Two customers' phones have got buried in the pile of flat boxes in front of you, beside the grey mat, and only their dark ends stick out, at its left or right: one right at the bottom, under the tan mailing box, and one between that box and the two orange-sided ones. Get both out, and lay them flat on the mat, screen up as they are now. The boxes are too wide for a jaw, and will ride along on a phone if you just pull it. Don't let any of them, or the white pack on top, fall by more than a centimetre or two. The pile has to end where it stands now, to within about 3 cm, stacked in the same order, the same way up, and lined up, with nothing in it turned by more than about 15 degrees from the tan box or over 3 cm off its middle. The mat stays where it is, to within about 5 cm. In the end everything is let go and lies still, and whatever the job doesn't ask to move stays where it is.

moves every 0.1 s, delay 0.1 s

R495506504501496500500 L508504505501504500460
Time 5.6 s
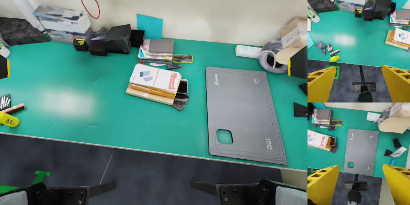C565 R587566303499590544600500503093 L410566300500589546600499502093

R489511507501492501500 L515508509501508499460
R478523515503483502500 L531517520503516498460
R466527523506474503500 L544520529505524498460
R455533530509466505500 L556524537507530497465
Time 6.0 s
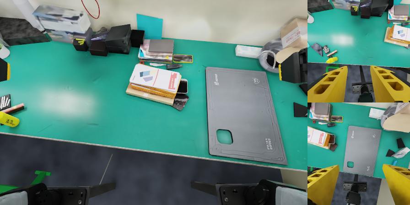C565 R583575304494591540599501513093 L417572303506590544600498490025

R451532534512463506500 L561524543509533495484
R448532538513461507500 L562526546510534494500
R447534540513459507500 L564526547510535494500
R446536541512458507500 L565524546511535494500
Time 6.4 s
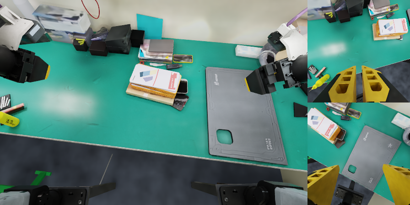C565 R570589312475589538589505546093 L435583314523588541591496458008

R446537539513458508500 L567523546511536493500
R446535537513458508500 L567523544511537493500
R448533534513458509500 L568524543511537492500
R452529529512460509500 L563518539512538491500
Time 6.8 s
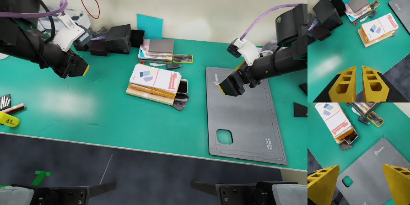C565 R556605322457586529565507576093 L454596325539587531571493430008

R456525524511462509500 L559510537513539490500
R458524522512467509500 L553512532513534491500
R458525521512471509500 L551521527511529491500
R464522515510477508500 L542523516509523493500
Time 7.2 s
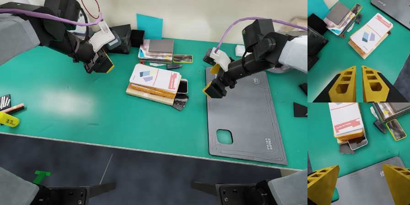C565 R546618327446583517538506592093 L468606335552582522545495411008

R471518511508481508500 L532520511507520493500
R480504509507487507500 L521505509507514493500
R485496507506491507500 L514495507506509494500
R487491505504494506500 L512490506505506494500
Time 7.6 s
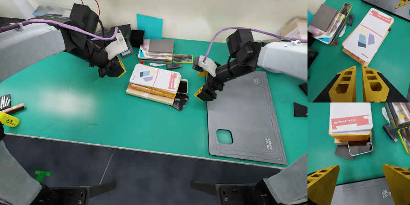C565 R542625329443581513527503596093 L474614337556581517533497406008

R488491504503495506500 L510490505504504495500
R488492503502495505500 L510491504503504495500
R489492503502496505500 L509492503502503495500
R490493502501496505500 L508492503502503496500
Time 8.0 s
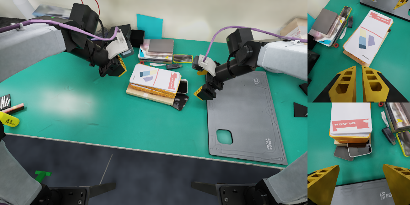C565 R541624330441579514524501597093 L475612338558579518531498405008

R494497499500498503500 L506495502501502497500
R497499499 L504498501
R499501498 L502502500
L501503499
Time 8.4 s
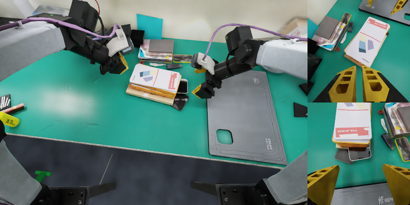C565 R539623331438577513522501598093 L476611338561577518529499404008

hold
hold
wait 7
R496503501499497498500 L506505502
R492505504499494497500 L513510504
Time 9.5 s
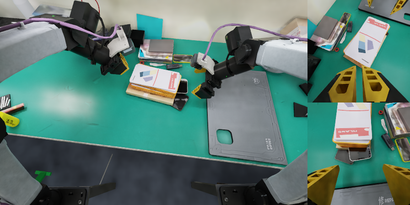C565 R539623330438577513522501598093 L477611338561577517529499404008

R487506507499491495500 L523518506
R486505507500489493500 L528524508
R489505504499489492500 L521523509
R492507502499490492500 L512519510501497501500
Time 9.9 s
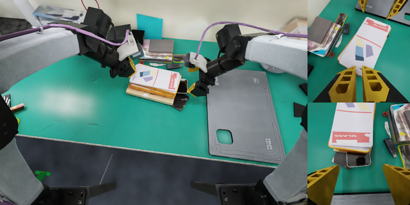C565 R533625334439579507512500599093 L486618338562577514526497403008

R495509499498494494500 L501516510502496501500
R497510497498497495500 L494518508502496501500
R499508496499499496500 L488523503500496502500
R499507498500499496500 L484527499498497503500
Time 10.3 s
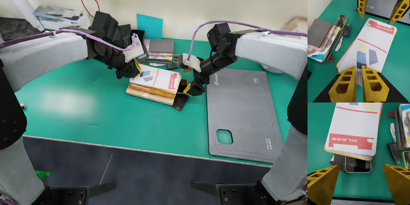C565 R530627334441581503506501600093 L488620340563576517526500404008

R500507499500500497500 L484525498498497503500
R501507500 L484522498498497503500
R501508500 L485521497498498503500
R501508500 L484521495497498503500
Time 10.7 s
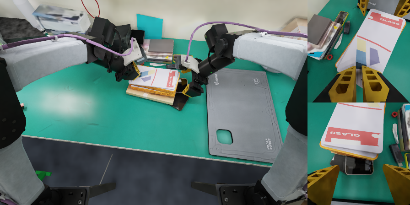C565 R529628333442581502505501600093 L486623340564575518527500404008

R501509499 L483523494497498504500
R500509499 L482525493497498505500
R501510499 L482526492496498505500
R502510499 L482525492496498506500
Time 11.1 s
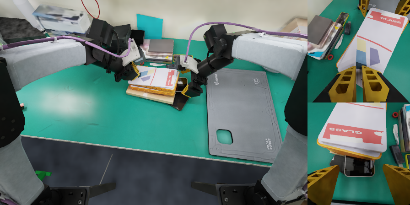C565 R528628333442581502504501600093 L485623341566573519527500404008

R503510499499501497500 L482525492496498507500
R503509499499502497500 L482525491496497508500
R503508499499502497500 L482525491495497508500
R503506499 L482525492495497508500
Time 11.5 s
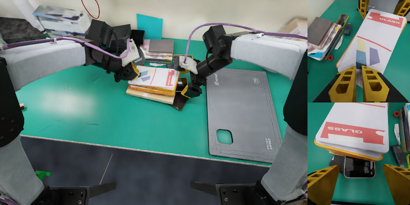C565 R528629333442581502504501600093 L486623341567572519526501404008

R503506499 L482525492495497509500
R503506499 L482525491495497509500
R502504500 L482525491495497509500
R501502500 L482525491495497508500
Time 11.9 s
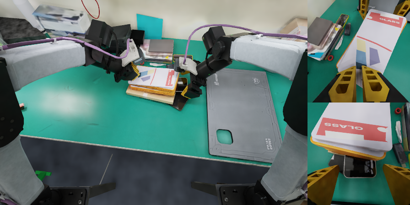C565 R529630333444583502506501600093 L486623341567572519526501404008

L482525491495497508500
L482525492495497509500
L482525491495497509500
L482525491495497509500
R500503499497499502500 L482525491495497509500
R500506499495499504500 L482525491495497509500
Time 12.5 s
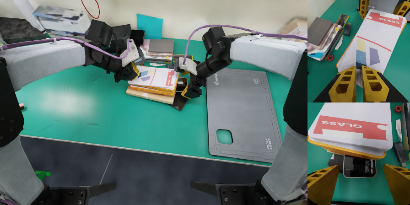C565 R529631333444583502506502600093 L486623341567572519526501403008

R500507499494499505500 L482525491495497509500
R499500501496499505500 L482525491494497509500
R498491503499499505500 L482525491495497509500
R499486504500499505500 L482525491495497509500
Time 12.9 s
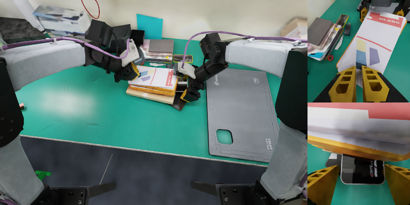C565 R529636332444583497506507600093 L486623341567572519526501403008

R499486504500499505500 L482525491494497509500
R499487503500499504500 L482525491494497508500
R500488503500499504500 L482525491494497508500
R501491501500499503500 L482525491494497509500
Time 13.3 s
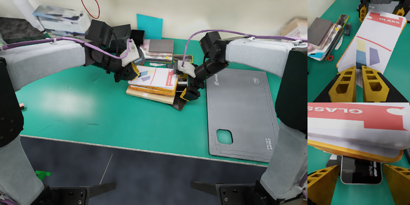C565 R528634333442581498506507600093 L486623341567572519526501403008

R501494500 L482525491494497509500
R501497499 L482525492495497509500
R499498500 L482525492495497509500
L482525491494497509500
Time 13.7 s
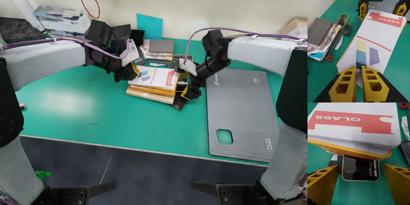C565 R528633332441580497505508600093 L486623341567572519526501403008

L482525492494497509500
L482525492494497509500
R500499501501501500460 L482525491494497509500
R500499501501501500460 L482525491494496509500
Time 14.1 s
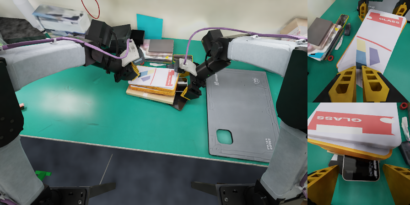C565 R528633333441580497505508600075 L486623341567572519526501403008

R500499500500500500460 L482525491494496509500
R499499500500500500460 L482526491494496509500
R499499500500500500460 L483524491494497508500
R499499501501500500460 L483524491494497508500
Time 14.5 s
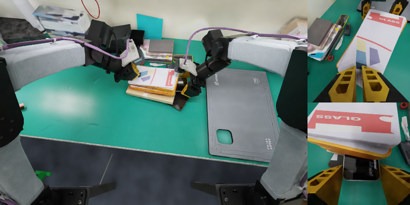C565 R529633333441580497505508600071 L485623341567572519526501403008

R499493501501500495490 L483524491494497508500
R499488501501500490490 L483524491494497508500
R499482501502500486490 L483524491494497508500
R499478501502500483490 L483524491494497508500
R500483501503500486490 L483524491494497508500
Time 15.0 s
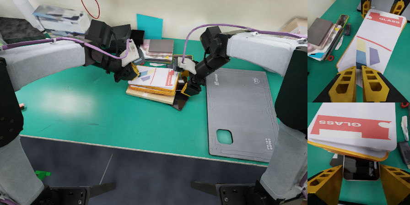C565 R528630333448585496505508600071 L485623341567572519526502403008

R500487501503500490490 L483524491494497508500
R500491500503501494490 L484524490494497508500
R501492500503501495490 L485524490494497508500
R501492500503501495490 L485524490494497508500
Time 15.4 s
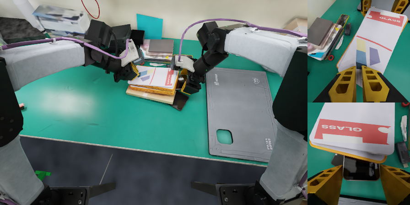C565 R528629333451587496505507600071 L485623341567572519526502403008

R500492500503501495490 L484524490494497508500
R501492500502501495490 L485524490494497508500
R501494501502501497490 L485524491494497508500
R501495501 L486524491494497508500
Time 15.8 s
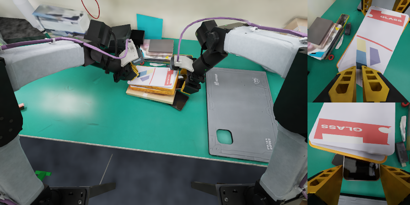C565 R528628333455589497505506600071 L485623341567572519526501403008

R502496501 L486524491494497508500
R501497501 L486524490494497508500
R501497501 L486524490494497508500
R501498501 L486524490494497508500
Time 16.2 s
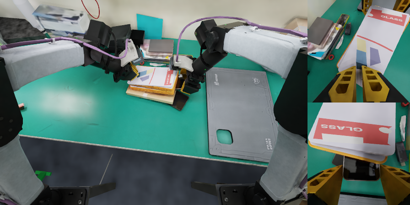C565 R528628333456590498505505600071 L485623341567572519526501404008

R501498501 L486524490494497508500
R501498501 L486524490494497508500
R501498501 L486524490494497508500
R501498501 L486524490494497508500
R501498501 L486524490494497508500
R501498501 L486524490494497508500
R501498501 L486524490494497508500
L486524490494497508500
L486524490494497508500
L486524490494497508500
L486524490494497508500
R509498500 L487524490494497508500
R518498499 L487524490494497508500
R531498498 L487524490494497508500
R541498497 L487524490494497508500
R544499497 L488524489494497508500
R543501495499498503490 L489524489493498508500
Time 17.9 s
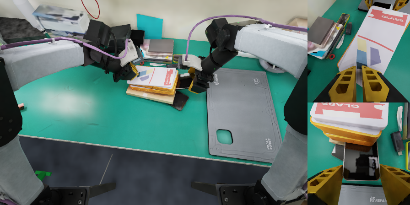C565 R539626333457590500508504600071 L484623341567572520527502404008

R541503493499497503490 L490522490494498507500
R542504492498496503490 L489522490494497507500
R542506491498496503490 L490521490493498507500
R543507490497496503490 L490521490493498507500
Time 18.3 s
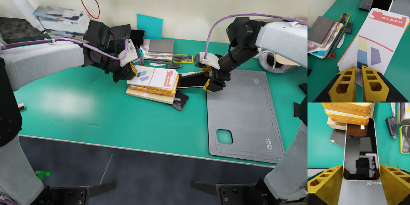C565 R552624334455589502508502600071 L484624342566572521527503404008

R544508489497497503490 L490521490493498507500
R542508489498498504490 L491520489493498506500
R538507488498497505490 L492519490493498505500
R534507488497497506490 L492518490493498505500
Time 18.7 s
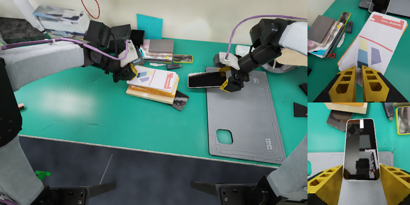C565 R569624334455589505510499599071 L484624342565573521528503404008

R531506488498500513490 L492518490493498505500
R530505490499503520490 L492518489493498505500
R523505493500505523490 L492518490493498505500
R514507494500504524490 L492518490493498505500
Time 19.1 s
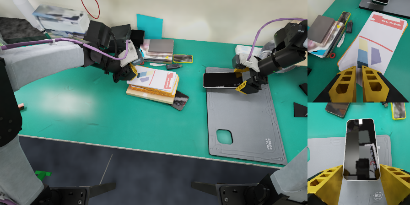C565 R584623332450586511516497599071 L484624342565573521528503404008

R498510496498501520490 L492518490493498505500
R488513496496499517490 L493518489493498505500
R483515496494498514490 L493518490493498505500
R484516496493498513490 L492518490493498505500
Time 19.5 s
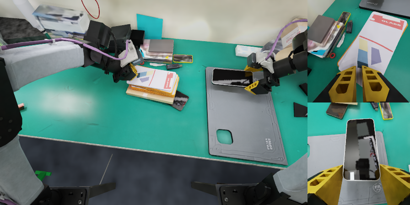C565 R588621332444581516518493598071 L484624342565573521528503404008

R486517496493499512490 L492518490493498505500
R486518496493499512490 L492518490493498505500
R488516497494499510490 L492518490493498505500
R491511498495499507490 L492518490493498505500
